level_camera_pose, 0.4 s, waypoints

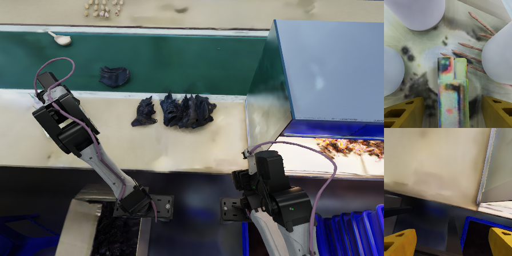R 184 689 179, -11 85 52, 98 0 21, 64. L -541 787 468, -46 86 22, 43 0 90, 51. Camera 810, 0 90 44, 100 0 0
R546672295489585552598500521064 L365697367454586522543500590051

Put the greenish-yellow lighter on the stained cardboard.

L370683364454586522543500591052
